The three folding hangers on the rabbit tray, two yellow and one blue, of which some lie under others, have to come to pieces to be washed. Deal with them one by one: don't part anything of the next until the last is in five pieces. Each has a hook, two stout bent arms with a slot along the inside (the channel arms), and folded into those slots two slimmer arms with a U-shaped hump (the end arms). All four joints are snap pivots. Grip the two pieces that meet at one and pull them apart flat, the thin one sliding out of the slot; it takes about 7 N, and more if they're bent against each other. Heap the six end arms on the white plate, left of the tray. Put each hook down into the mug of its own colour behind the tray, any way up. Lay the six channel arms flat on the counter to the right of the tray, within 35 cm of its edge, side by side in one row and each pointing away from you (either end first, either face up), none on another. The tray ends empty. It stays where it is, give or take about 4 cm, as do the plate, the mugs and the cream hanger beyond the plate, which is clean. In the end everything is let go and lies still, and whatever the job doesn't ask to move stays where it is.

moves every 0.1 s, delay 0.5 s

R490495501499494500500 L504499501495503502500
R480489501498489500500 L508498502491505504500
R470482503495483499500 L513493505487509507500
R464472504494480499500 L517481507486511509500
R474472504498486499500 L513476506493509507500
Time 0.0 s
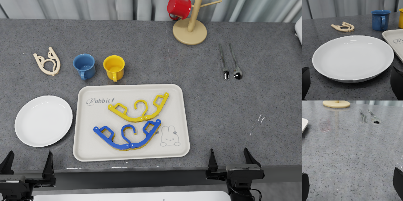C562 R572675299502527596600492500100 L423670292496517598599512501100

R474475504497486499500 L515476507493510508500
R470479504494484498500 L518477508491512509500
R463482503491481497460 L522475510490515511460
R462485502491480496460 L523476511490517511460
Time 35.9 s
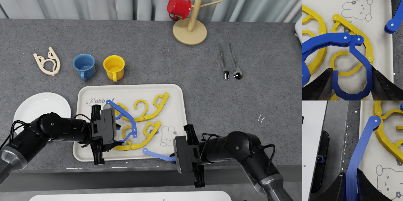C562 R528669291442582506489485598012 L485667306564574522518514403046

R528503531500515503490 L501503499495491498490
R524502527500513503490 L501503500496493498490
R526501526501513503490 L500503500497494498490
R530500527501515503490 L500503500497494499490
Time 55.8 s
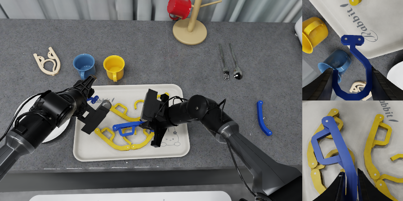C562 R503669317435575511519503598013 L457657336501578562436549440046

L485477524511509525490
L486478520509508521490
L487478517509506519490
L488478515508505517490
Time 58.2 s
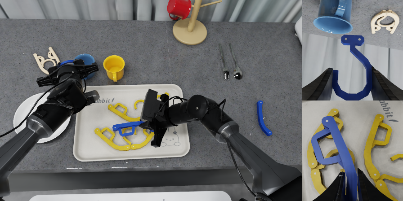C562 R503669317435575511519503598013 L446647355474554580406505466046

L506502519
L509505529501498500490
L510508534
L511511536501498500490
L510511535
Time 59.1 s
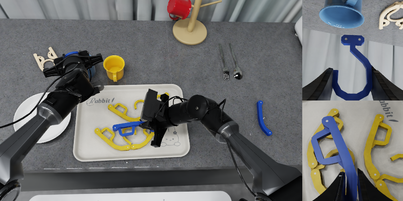C562 R503669317435575511519503598013 L448647365473553581406505465046

L500514501497499501490
L500513500
L499509499498499500490
L499508499498500500490
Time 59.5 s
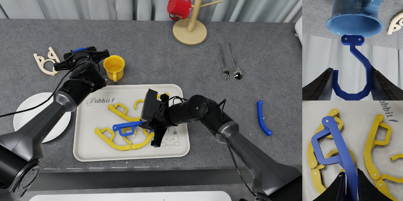C562 R503669317435575511519503598013 L451655373471554579407502464046

L499509498
L499510498498500501490
L500508498
L500507499498500500490
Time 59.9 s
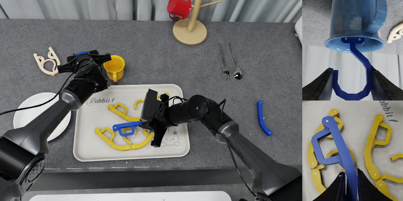C562 R503669317435575511519503598013 L451661374469556577407499464046

L500507498
L500508498498500500490
L500506498
L500504498
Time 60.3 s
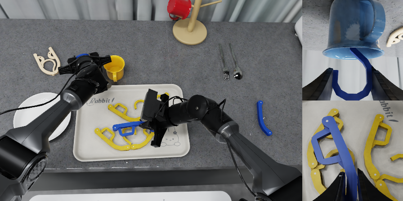C562 R503669317435575511519503598013 L451663374469558576407497464046

L500502498
L500501498
L500501498
hold
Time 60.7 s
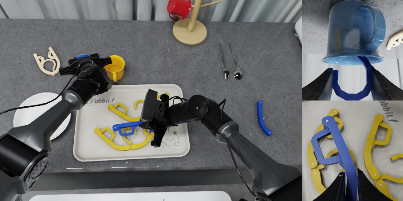C562 R503669317435575511519503598013 L451665374468558575407496464046

hold
L500498499
L500497499
L499497500
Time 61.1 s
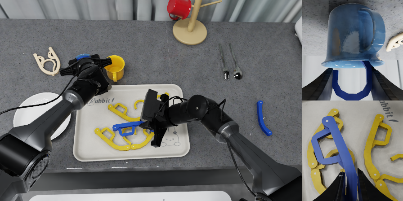C562 R503669317435575511519503598013 L451666374468559574407495464046

L499498500
hold
hold
hold
hold
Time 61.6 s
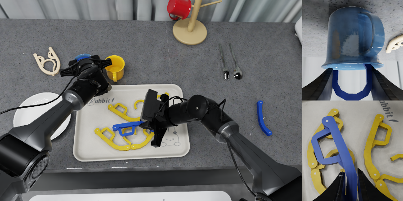C562 R503669317435575511519503598013 L451667374468559574407495464046

L500500500500500500514
L500500500500500500511
L500500500500500500509
hold
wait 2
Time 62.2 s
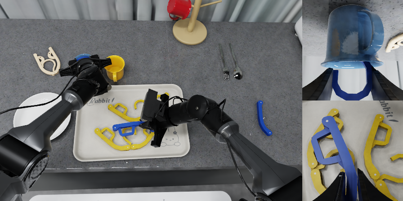C562 R503669317435575511519503598013 L450666374468559574407496464046

hold
hold
L502489495502500499500
L504478490503501498500
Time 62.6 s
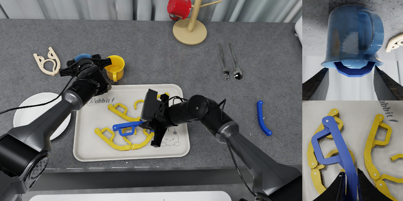C562 R503669317435575511519503598013 L450666374469559574407496464056

L508470482504501492500
L512468476503500487500
L515481473500498482500
L516494473497496479500
L515504474494495478500
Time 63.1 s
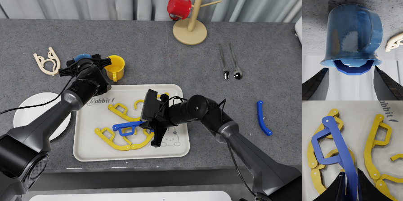C562 R503669317435575511519503598013 L450665373469559575407497464056

L516507474493495477500
L518508475492495477464
L518508475492494476464
L519508476492494476478
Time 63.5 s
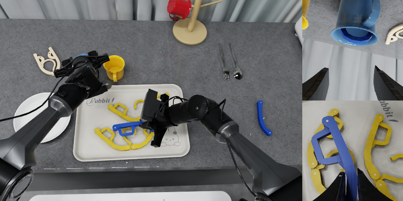C562 R503669317435575511519503598013 L453654366476560577408512463056

L519509476491494476500
L520509477491494476500
L520509477490493476500
L519508477490492476500
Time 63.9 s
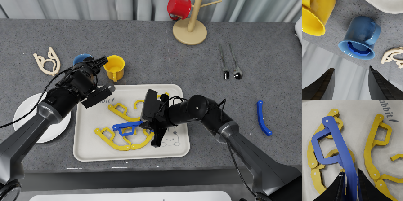C562 R503669317435575511519503598013 L456654358487568572416531455033

L519508477490492476500
L519507477489492475500
L520507478488491475500
L521506478488491475500
